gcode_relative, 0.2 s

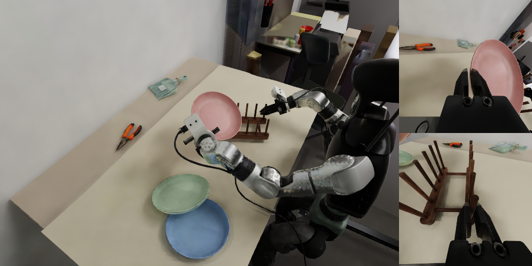R 339 -191 73, 75 43 -49, 49 -87 -2, 7. L 464 119 172, 75 -60 -27, -47 -78 41, 4. Camera 93 643 753, 40 -60 -69, -83 -56 0

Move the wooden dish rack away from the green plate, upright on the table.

T1 G91 G1 X0.5 Y0.0 Z-0.1 A0.0 B0.0 C0.0 S0.0
T2 G91 G1 X0.0 Y0.0 Z0.0 A0.0 B0.0 C0.0 S0.0
